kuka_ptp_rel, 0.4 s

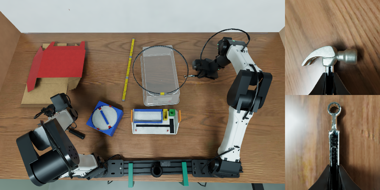R joints -7 144 119 -71 -24 -98, 462 -246 16, -3 43 -90, 100 -1 -4, 10. L joints 29 94 34 -11 -33 -22, 199 473 18, -3 62 -79, 84 -40 -35, 10. Camera 32 53 820, 37 2 -93, 0 -100 -2

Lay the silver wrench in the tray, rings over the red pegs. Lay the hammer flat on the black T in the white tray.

R: PTP_REL {A1 -1.08, A2 -11.60, A3 -7.38, A4 -4.59, A5 0.12, A6 -1.60}
R: GRIP(0.0)
L: PTP_REL {A1 -1.19, A2 -12.62, A3 9.29, A4 -22.21, A5 0.77, A6 1.45}
L: GRIP(0.0)
